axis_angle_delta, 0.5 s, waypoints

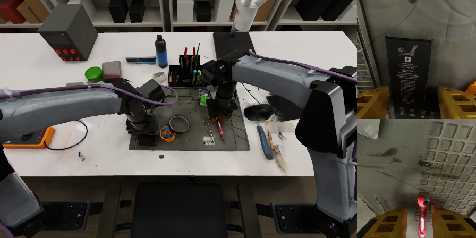R 335 -151 13, -23 0 -97, 13 -99 -3, 23. L 280 132 13, 1 -1 -100, -1 -100 1, 49. Camera 61 -3 542, 46 2 -89, 1 -100 -1

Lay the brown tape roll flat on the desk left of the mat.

right position: -0.4 -0.7 6.1; rotation: -0.04 -0.46 0.89 13.9; gripper: 0.0
left position: -0.1 0.3 3.1; rotation: 0.76 0.64 0.00 1.6; gripper: 5.0
